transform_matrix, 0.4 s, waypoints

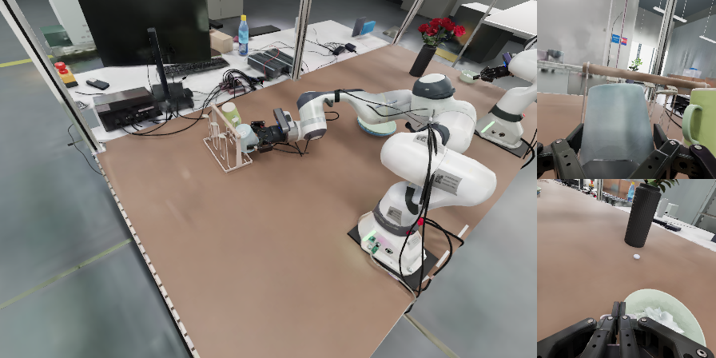R 287 -1031 55, 70 53 -48, 69 -69 23, 3. L 590 683 100, 38 93 -1, 91 -37 18, 88. Camera -52 1145 760, 47 -46 -75, -63 -77 8
right matrix: 0.205 0.688 0.697 0.287 0.494 -0.687 0.533 -1.031 0.845 0.235 -0.480 0.055; gripper: 0.003
left matrix: -0.161 0.912 0.378 0.590 0.081 -0.370 0.925 0.683 0.984 0.179 -0.014 0.100; gripper: 0.088

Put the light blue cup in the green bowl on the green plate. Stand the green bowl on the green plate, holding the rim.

right matrix: 0.200 0.687 0.699 0.285 0.498 -0.685 0.531 -1.028 0.844 0.242 -0.479 0.055; gripper: 0.000
left matrix: -0.170 0.910 0.379 0.588 0.080 -0.370 0.926 0.681 0.982 0.188 -0.010 0.101
